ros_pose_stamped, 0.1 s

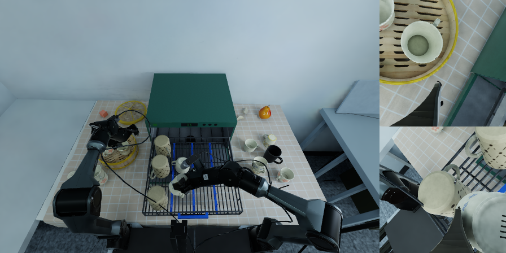R 148 40 246, 11 70 -70, 69 -56 -45, 57. L 373 307 201, 41 -6 -91, 53 -80 29, 85. Camera -97 12 897, 62 0 -78, 2 -100 2
right_pose: {position: {x: 0.1480, y: 0.0400, z: 0.2459}, orientation: {x: -0.863, y: -0.327, z: -0.191, w: 0.335}}
right_gripper: {position: 0.0570}
left_pose: {position: {x: 0.3731, y: 0.3072, z: 0.2013}, orientation: {x: 0.929, y: 0.302, z: 0.190, w: 0.096}}
left_gripper: {position: 0.0854}

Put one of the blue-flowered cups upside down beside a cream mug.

right_pose: {position: {x: 0.1235, y: 0.0307, z: 0.2099}, orientation: {x: -0.808, y: -0.510, z: -0.201, w: 0.216}}
right_gripper: {position: 0.0451}
left_pose: {position: {x: 0.3746, y: 0.3591, z: 0.1633}, orientation: {x: 0.961, y: 0.209, z: 0.180, w: -0.024}}
left_gripper: {position: 0.0868}
